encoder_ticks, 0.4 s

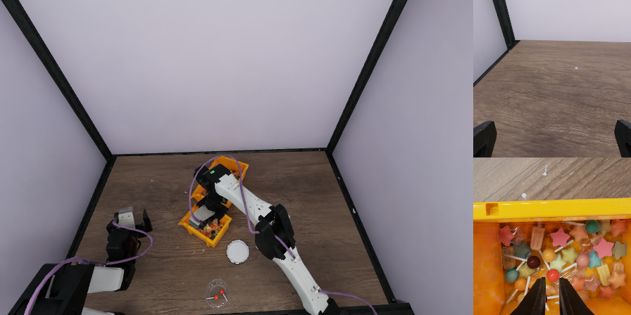R joints 40 143 139 -86 -18 -104, 330 43 75, -23 22 -95, 60 80 5, 10. L joints -4 89 13 62 -16 -2, 361 331 97, 95 21 -23, 20 -98 -5, 87. Camera -55 -30 873, 66 -5 -75, -5 -100 1
2503,3680,3626,1069,1839,867,10,2002,3058,2192,2756,1870,2028,87

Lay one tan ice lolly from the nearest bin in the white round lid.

2541,3701,3601,1067,1857,894,9,2002,3058,2192,2756,1870,2028,88
